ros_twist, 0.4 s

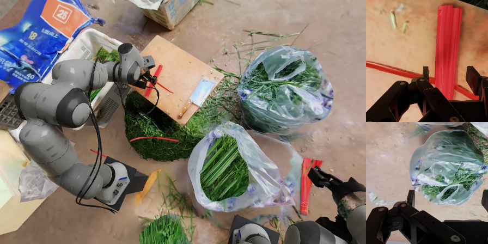R 344 -446 788, 48 -1 -88, 0 100 -1, 88. L 579 421 420, 0 0 -100, 1 100 0, 53. Camera 213 -133 1444, 19 25 -95, 37 -91 -17

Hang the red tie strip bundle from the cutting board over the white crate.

right_twist: {linear: {x: 0.000, y: 0.000, z: 0.000}, angular: {x: 0.00, y: 0.00, z: 0.00}}
right_gripper: {position: 0.088}
left_twist: {linear: {x: 0.001, y: 0.000, z: -0.024}, angular: {x: 0.00, y: 0.00, z: 0.00}}
left_gripper: {position: 0.052}
